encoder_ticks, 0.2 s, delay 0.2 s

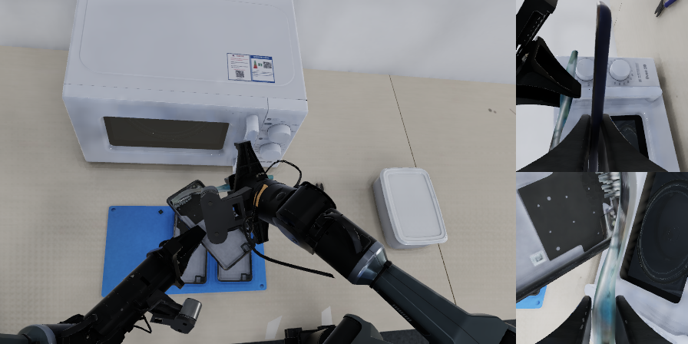R joints 40 70 -52 -13 42 -61, 266 -124 231, 51 24 -82, 80 22 56, 15. L joints -82 97 -30 -43 -60 109, 186 -62 210, 70 -70 -15, -10 11 -99, 6. Camera -5 -10 867, 41 -22 -88, -8 -98 21
2507,2844,1461,1899,2523,1355,15,1114,3152,1708,1554,1360,3283,6

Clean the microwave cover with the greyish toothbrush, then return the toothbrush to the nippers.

2490,2838,1427,1926,2578,1333,0,1114,3152,1708,1554,1360,3283,0
